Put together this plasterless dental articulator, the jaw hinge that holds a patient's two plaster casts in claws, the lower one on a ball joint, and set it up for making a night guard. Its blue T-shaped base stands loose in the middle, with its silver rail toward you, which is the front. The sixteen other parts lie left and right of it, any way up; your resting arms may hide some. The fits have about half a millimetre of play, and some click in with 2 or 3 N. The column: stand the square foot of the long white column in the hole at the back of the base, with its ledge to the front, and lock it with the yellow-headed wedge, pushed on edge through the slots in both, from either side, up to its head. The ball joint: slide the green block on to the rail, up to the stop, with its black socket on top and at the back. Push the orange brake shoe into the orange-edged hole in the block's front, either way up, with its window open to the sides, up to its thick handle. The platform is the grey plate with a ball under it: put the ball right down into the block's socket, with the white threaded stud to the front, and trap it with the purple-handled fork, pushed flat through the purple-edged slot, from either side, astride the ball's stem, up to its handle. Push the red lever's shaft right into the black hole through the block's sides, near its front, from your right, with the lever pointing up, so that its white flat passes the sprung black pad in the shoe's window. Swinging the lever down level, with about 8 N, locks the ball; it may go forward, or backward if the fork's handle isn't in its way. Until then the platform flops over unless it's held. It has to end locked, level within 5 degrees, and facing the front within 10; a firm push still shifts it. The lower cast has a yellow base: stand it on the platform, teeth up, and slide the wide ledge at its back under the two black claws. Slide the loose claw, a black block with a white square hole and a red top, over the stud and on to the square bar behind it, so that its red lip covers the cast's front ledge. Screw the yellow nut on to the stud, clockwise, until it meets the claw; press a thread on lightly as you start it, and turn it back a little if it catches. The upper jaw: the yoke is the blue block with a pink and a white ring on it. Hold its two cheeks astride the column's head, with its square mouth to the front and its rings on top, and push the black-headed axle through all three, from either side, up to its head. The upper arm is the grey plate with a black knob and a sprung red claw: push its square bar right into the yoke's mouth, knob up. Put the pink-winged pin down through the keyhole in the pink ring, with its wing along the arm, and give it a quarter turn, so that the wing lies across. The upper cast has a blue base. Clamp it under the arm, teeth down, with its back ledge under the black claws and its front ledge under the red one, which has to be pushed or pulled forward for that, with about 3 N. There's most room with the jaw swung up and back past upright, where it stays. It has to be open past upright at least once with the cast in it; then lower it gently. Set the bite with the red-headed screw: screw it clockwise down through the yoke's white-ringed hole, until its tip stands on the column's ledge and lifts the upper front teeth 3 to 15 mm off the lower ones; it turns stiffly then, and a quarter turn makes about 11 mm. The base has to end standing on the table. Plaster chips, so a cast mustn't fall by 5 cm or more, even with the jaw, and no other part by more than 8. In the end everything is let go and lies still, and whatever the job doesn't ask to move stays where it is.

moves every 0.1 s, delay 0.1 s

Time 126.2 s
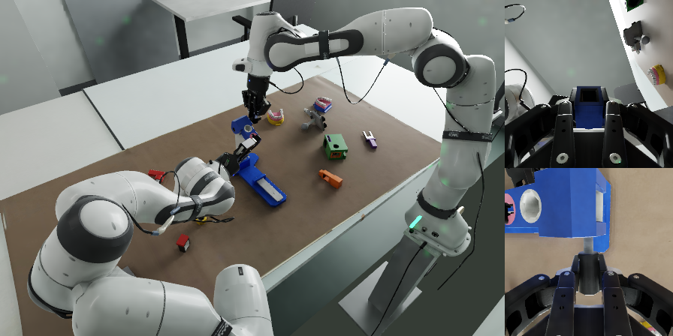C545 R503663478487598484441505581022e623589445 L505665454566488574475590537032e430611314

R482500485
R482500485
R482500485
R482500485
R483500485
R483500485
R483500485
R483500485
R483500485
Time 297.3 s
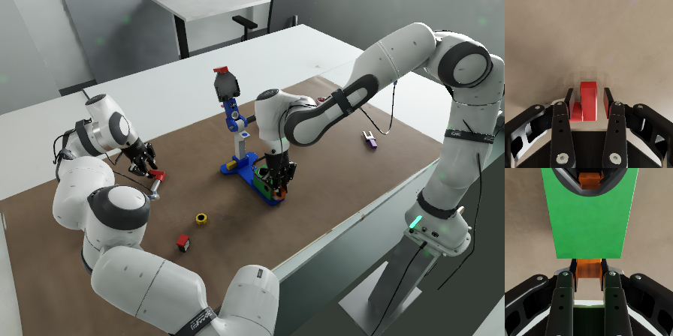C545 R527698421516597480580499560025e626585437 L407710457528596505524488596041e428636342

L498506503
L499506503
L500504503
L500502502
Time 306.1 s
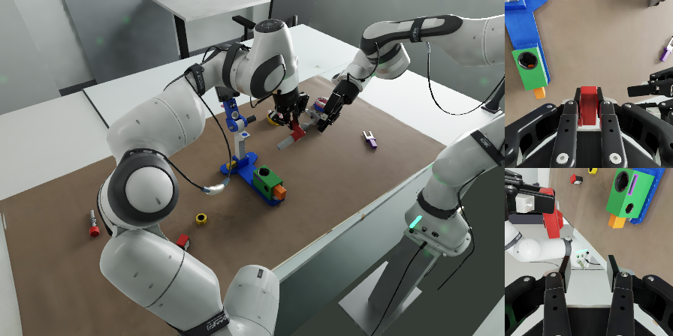C545 R557652450440552440527584547043e672576408 L535647447528594518583467545021e449602337

R499503493496504516500 L512525503503503504490
R498503494497504514500 L509524502502503504490
R498502497497504512500 L507521501502502504490
R496502499498504510500 L505519500502502504490
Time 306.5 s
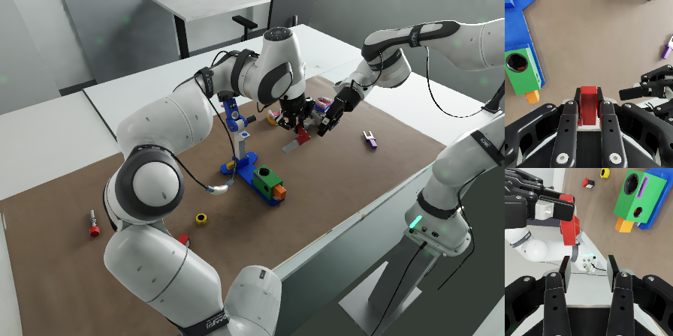C545 R557654448435544438517588544043e673576408 L539651448527594519584467542021e451602340

R495502500499504508500 L504518500502502504490
R493503500499504506500 L503518500502501503490
R492504500499505505500 L503518500502501503490
R492505500499505504500 L503519500502501503490
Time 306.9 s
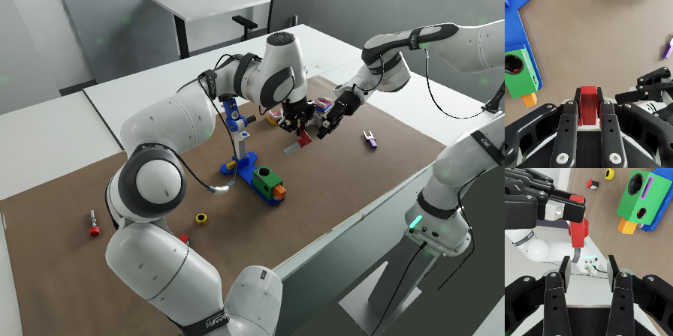C545 R556656447433541438514589544043e673576408 L541654449527594519585467541021e451602341

R493504501499504504500 L502516499501501503490
R494502503499504504500 L501513498501500503490
R494500504499504504500 L500510497501500503490
R495499504499504504500 L500509497502500503490
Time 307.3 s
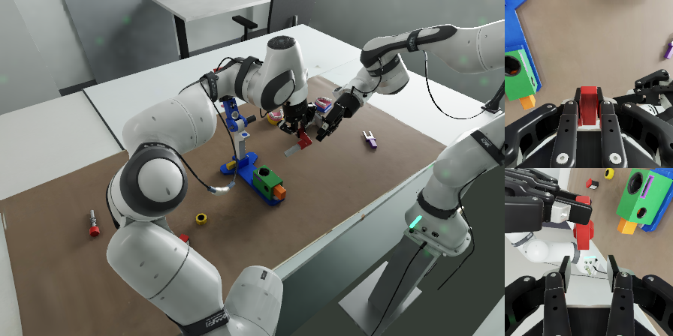C545 R556657446433541438514589543043e673576409 L541656449527594519585467541021e451603342

R495499504499504505500 L500509497502500503490
R495499504500504505500 L500509497501500503490
R496500503500503503500 L499508497501500503490
R498500502500502502500 L497506498501499503490
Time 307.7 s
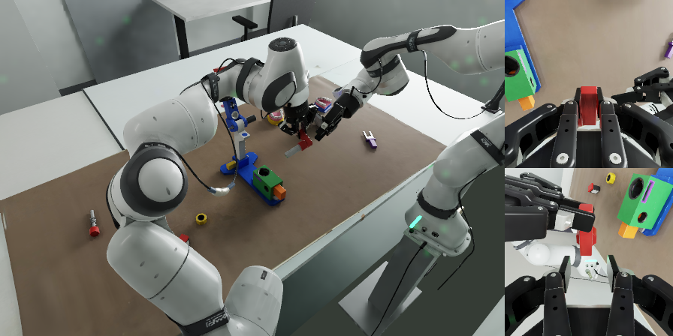C545 R555657446431539439513590543043e673576409 L542658449527594519586467540021e452602341

L497503499
L496500500
L497499500
hold
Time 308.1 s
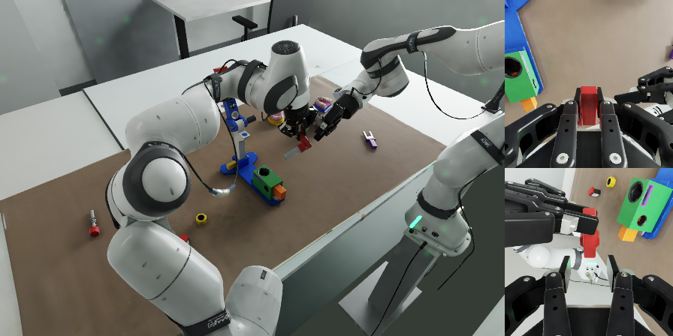C545 R554657447430538440512590543043e673576409 L541659448525595520586469540021e453601341

hold
L502499499
L503499499
L503499499
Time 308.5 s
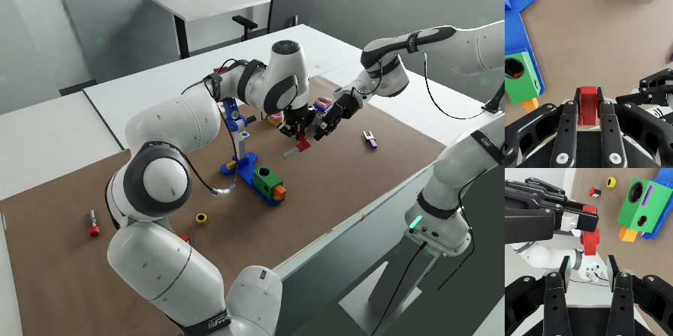C545 R554657447429538440512590542043e673576409 L541659449524595521586470541021e453600340

L503499499
L502499499
L502499499
L502500499
hold
R495503495
R490506490
R490506491
R488508489
R487509491
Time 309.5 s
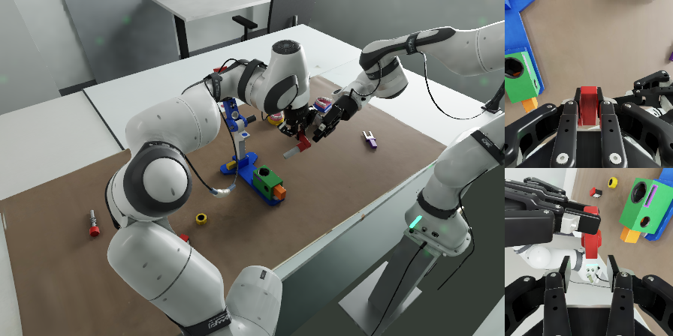C545 R552657445429537440512590542043e673576410 L541659449524595521586470541021e453600340

R487509492
R489509493
R490508494
R490508495
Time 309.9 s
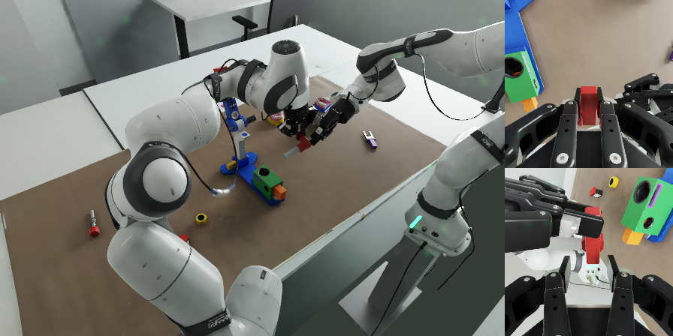C545 R550659442429538440512590543043e673576410 L541659448524595521586469541021e453601340

R491507496
R490507496
R490507495
R490507496
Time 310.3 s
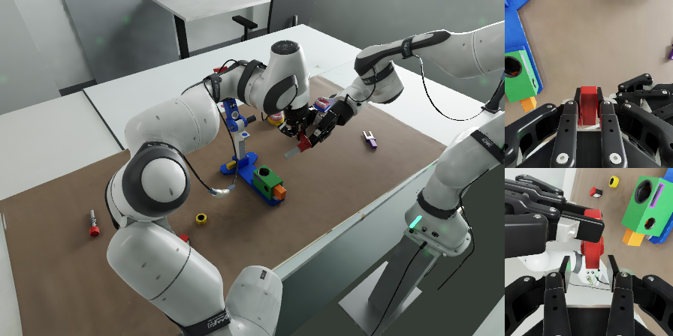C545 R548660441429538440512590543043e672576410 L541659448525595520586469541021e452601340

R492506497
R494505499
R494504500
R495503500
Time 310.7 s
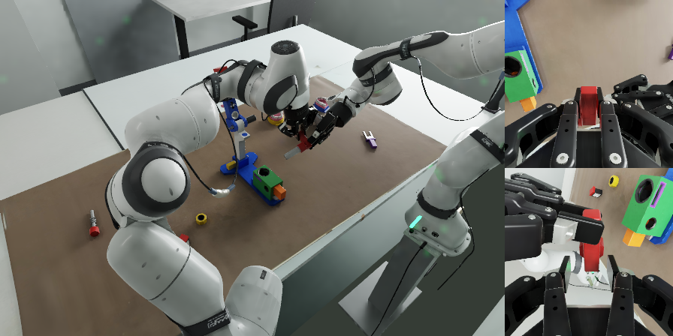C545 R547661440429538440512590543043e671576411 L541659448525595520586469541021e452601340

R495503500
R495503500
R496502501
R497500502
R498499503
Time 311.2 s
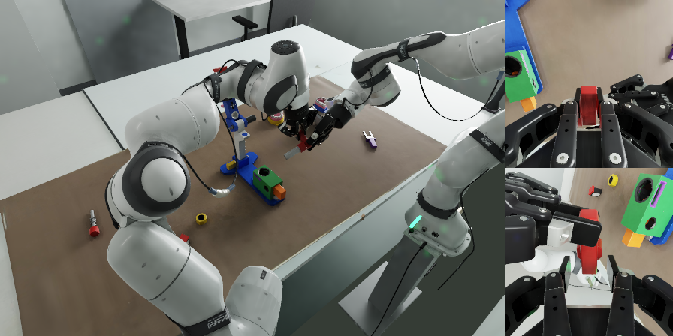C545 R546662439429538440512590543043e670576411 L541659448525595520586469541021e452601340

R499498503
R500499502
hold
hold
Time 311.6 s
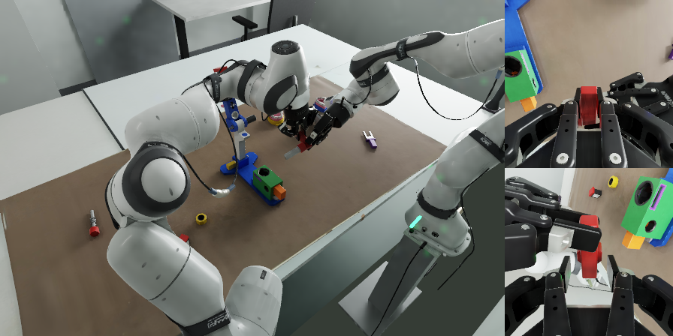C545 R546661440429538440512590543043e670576412 L541659448525595520586469541021e452601340

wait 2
R501499499
R501499499
R501499499
R501499499
R501499499
R502499499500500500460
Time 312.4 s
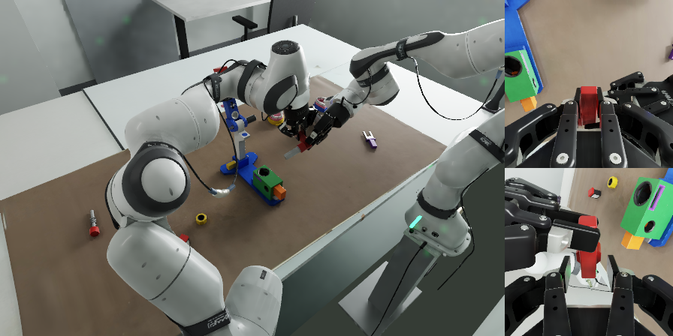C545 R546661440429538440512590543043e669576412 L541659448525595520586469541021e452601340

R502499499500500500460
R502499499500500500460
R501499499500500500473
R502499499500500500483
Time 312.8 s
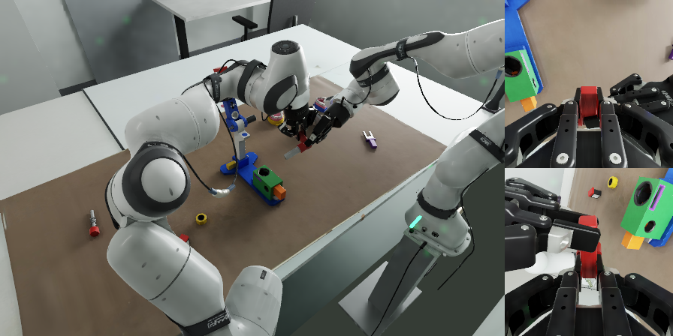C545 R546661440429538440512590543017e669576412 L541659448525595520586469541021e452601340

R502499499500500500483
R502499499500500500483
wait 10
L498501501
L498501501
L498501501
L498501501500500500514
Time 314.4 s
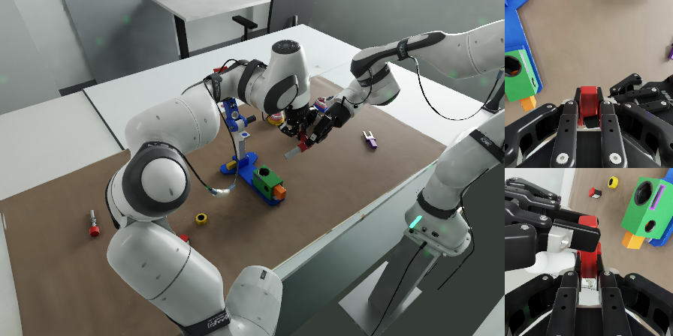C545 R546661440429538440512590543017e670576411 L542658448525595520586469540021e452601341

L498501501500500500512
L498501501500500500512
L499501500500500500505
R498500502 L501501498
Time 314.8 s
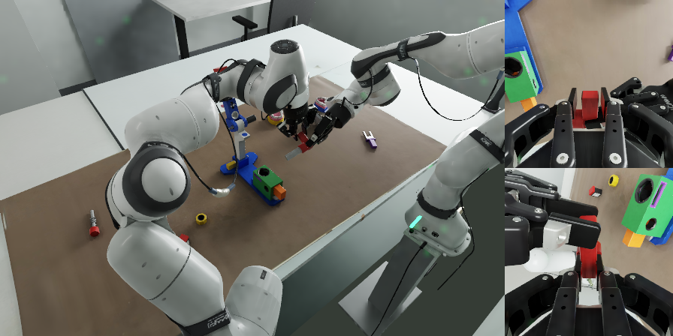C545 R547661439429538440512590542017e670576411 L541658449525595520586469541034e452601341

R497499502 L502501497
R497499503 L503500497
R497499502 L503500497
R497499502 L503501497
R497499502 L502501497
R497500502 L502501498
R498500502 L499493497
